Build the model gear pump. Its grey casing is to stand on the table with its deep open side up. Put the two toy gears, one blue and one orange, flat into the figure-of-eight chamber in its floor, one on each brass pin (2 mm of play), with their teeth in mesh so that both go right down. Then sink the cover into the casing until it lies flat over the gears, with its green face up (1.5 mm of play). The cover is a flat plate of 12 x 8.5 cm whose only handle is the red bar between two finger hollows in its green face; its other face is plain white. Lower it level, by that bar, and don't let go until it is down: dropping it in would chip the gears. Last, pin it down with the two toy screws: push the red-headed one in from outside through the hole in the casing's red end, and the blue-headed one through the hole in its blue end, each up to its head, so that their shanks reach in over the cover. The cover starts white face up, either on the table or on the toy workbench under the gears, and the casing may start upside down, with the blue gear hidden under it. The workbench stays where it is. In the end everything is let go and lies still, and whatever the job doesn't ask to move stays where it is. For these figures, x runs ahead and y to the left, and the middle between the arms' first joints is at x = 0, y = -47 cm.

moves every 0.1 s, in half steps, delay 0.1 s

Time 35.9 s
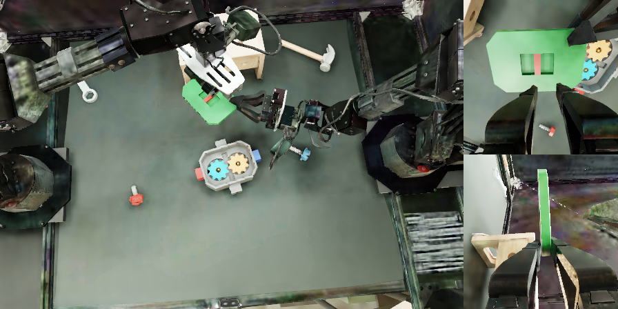C576 R499667321402500519500400499009 L489654320501600500569499428017

L500510498
L500510500
L500506498
L500504498
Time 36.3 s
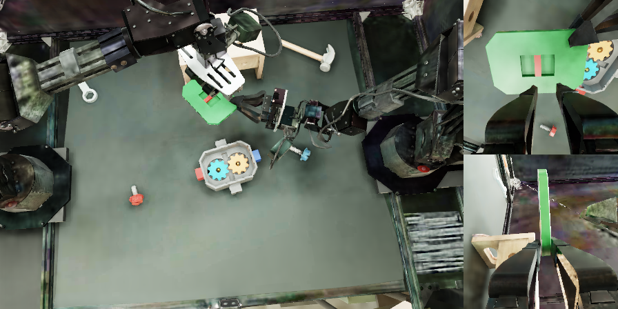C576 R499667321402500519500400500009 L489655320500600499568499427017

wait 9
L500502502
L498506502
L495514507
L495520509
L490526513
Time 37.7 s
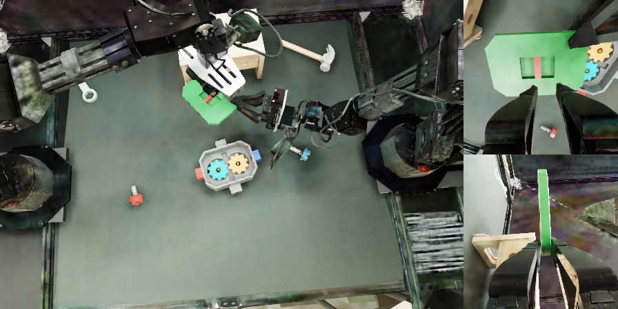C576 R499667321402500519500400500009 L489656321501600499568499426017

L491530511
L493532505
L494532503
L494526503
